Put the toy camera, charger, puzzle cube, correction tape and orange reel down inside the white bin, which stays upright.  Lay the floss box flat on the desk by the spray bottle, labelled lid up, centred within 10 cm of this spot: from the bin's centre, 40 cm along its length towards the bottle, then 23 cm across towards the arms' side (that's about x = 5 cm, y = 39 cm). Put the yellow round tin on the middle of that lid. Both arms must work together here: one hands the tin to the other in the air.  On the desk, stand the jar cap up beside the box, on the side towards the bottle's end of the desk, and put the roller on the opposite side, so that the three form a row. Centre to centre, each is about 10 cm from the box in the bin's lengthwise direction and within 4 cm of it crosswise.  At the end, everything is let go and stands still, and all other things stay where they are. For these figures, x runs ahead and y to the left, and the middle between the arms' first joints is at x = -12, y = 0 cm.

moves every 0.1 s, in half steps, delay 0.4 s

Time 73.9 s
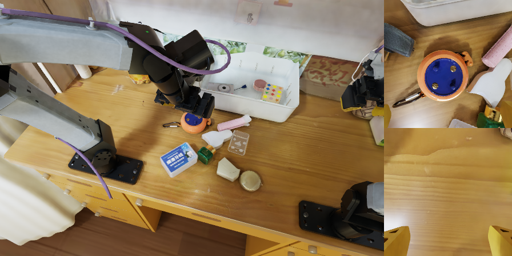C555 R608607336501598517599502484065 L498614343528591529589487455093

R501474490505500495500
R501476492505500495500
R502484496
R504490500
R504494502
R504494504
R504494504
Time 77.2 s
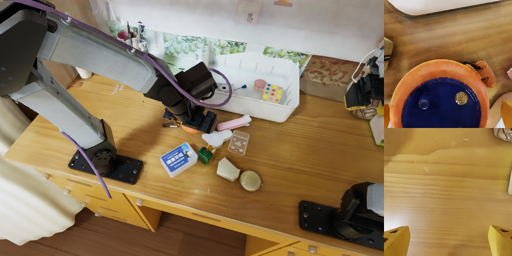C555 R608603334503598520599501484065 L501634345527591530589489455093

L501500506498502500460
L501500506498502500460
L498502504498502500460
L498500504498502500460
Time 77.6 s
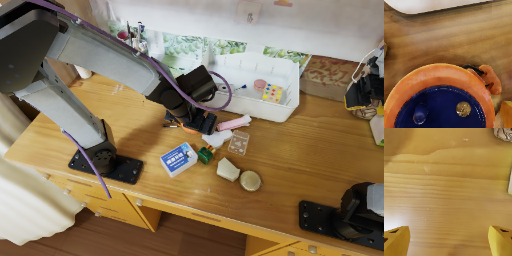C555 R608603334503598520599501484065 L502636346528591531589488455093

L498502504498502500460
L498500504
L498500504
L498500504
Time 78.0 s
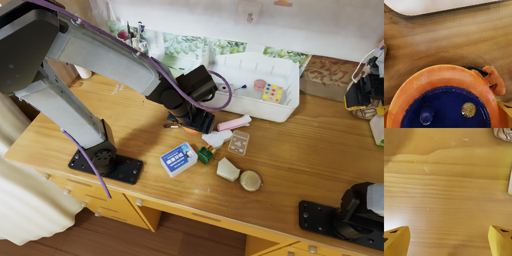C555 R608603334503598520599501484065 L502636346528591531589488455078

L498500504
L498500504
L500502504
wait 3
L500466500
L500430500
